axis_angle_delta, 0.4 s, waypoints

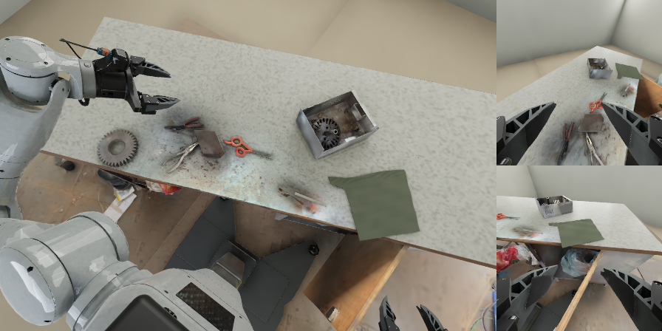R 260 -400 104, 74 32 -59, 42 -91 3, 79. L 352 376 263, 68 -47 -57, -54 -84 5, 79. Camera 181 9 757, 23 17 -96, 58 -82 -1

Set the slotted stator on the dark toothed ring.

left position: 13.0 -8.9 -2.1; rotation: 0.09 0.93 -0.35 14.8
